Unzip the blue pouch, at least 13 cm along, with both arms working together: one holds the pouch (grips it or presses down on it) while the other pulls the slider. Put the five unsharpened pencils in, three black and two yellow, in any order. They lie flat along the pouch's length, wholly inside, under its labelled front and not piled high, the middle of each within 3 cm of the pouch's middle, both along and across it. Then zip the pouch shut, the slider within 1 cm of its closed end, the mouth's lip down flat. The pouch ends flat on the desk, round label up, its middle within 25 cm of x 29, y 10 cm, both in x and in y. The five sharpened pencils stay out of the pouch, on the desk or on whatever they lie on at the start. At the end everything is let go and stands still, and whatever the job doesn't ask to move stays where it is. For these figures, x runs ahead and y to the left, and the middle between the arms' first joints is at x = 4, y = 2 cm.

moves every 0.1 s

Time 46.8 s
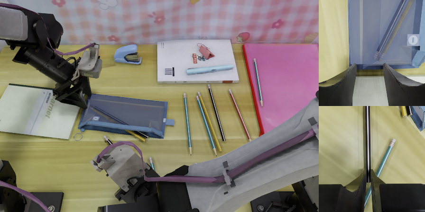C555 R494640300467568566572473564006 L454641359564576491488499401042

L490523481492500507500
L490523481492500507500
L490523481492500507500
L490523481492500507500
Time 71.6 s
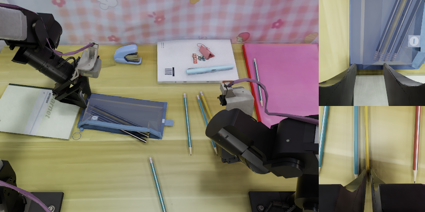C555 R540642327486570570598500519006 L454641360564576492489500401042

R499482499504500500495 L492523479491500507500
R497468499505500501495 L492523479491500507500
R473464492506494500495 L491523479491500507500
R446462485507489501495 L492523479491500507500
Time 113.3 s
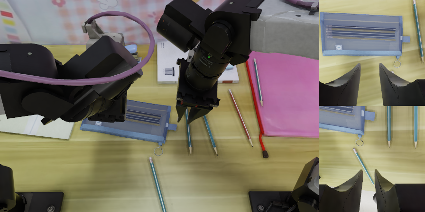C555 R515614327483597519598519490018 L478610334518570569598491483029

R523491503512511493500 L466513500497504511500
R515502508507508495500 L478523496496504512500
R512504504504505496500 L478524496496503512500
R511504502503503497500 L478523497496502512500
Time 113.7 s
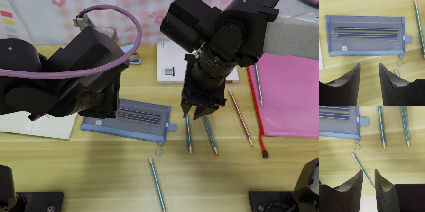C555 R517612329487596526597518485018 L476609334520570568598492481029

R511504501502502497500 L478523497497501511500
R511504500502502497500 L479522498497501511500
R510504500502502497500 L479522498497501511500
R510504500502502497500 L479522498497501510500
R510504500502501497500 L479522498497501510500
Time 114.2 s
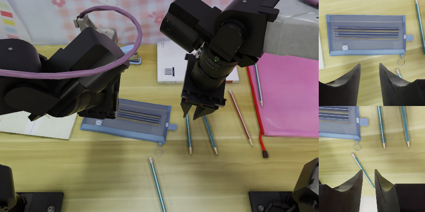C555 R517612329487596526597518484018 L476609334519571568598492480029

R510504500502501497500 L479522498497501510500
R511504500502501497500 L480521498497501510500
R510504500502501497500 L480521498497501510500
R510504500502501497500 L484516498498501508500
R510504500502501497500 L485515499498500507500
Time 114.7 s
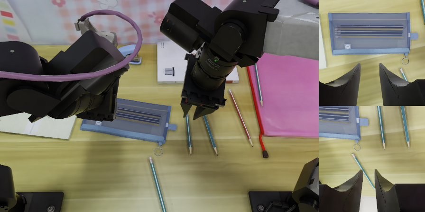C555 R517612329487596526597518484018 L474611334518572567598495480029

R510504500502501497500 L485515499498500507500
R511504500502501497500 L485514499498500507500
R509502500502501498500 L485514499498500507500
R506499501 L485514499498500507500
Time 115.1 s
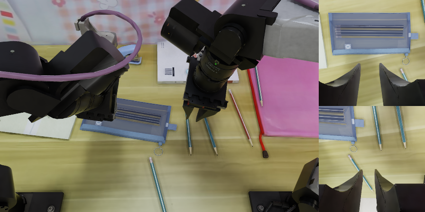C555 R519613329490596527597515483018 L474611334518572567598495480029

R504498501 L485514498498500507500
R504498500 L486514498498500507500
R504498500 L489511499499500505500
R504498500 L491509500499500504500
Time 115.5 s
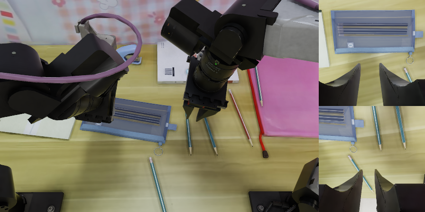C555 R519613329490596527597515483018 L473613334516573567598497480029

R504498500 L491508499499500504500
R504498500 L492507500499500504500
R503499500 L492507500499500504500
R502500500 L492507500499500504500
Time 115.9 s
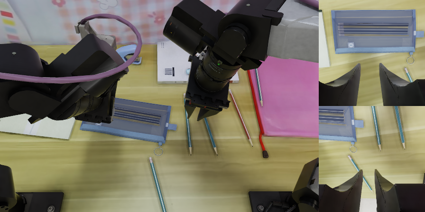C555 R519613329489595528597516483018 L473613334516573567598498480029

L492507499499500504500
L492507499499500504500
L494507499499500503500
L494507500
L494507500
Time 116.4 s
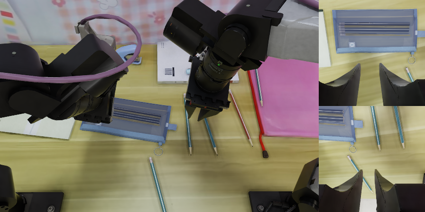C555 R520613329490595528597515483018 L472613334515573567598498480029

L494507499
L495506499
L495506499
L495506499
L495506499
L495506499
L496505499
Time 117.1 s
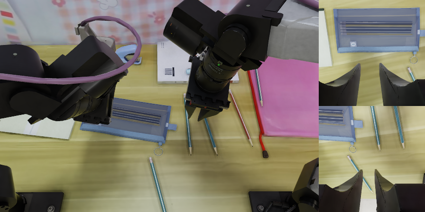C555 R520613329490595528597515483018 L471614334514574566598500480029

L497503500
L498502500
L498501500
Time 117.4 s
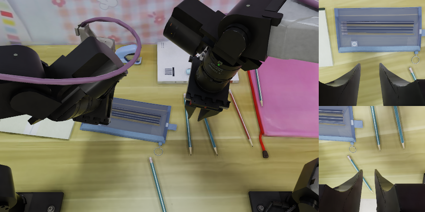C555 R520613329490595528597515483018 L471614334513574566598500480029

done
